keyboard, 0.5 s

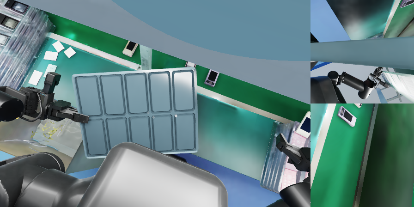R 470 588 26, 8 60 80, 99 0 -10, 107. L -259 634 87, 95 14 -27, 2 -91 -41, 16. Camera 850, 0 98 22, 100 0 0

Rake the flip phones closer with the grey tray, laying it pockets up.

L> d106 r1 s1 i6 e7 l6 x16
